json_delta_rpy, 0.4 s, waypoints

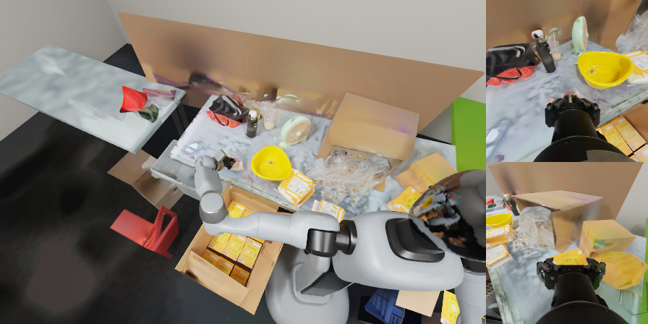R 296 -466 173, 74 30 -60, 37 -93 -1, 102. L 501 555 107, 58 -41 -70, -68 -72 -14, 10. Camera -168 447 1224, 51 4 -86, 9 -100 0

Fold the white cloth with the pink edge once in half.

{"left": {"position": {"x": -7.8, "y": 3.1, "z": -11.7}, "rotation": {"roll": 0.2, "pitch": 0.2, "yaw": 0.1}, "grip": 0.04}}
